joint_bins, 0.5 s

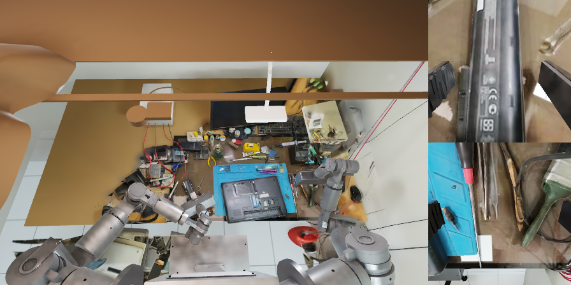R joints 120 -60 -71 -103 10 140 -8, 409 -534 90, -1 -2 -100, 1 -100 2, 96. L joints 26 96 25 -85 -46 104 -143, 378 89 22, 54 25 -81, 42 -91 0, 71. Camera 69 5 1269, 46 -3 -89, -3 -100 2

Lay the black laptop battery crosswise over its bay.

128 128 128 128 128 128 128 255 129 128 130 130 129 126 128 182
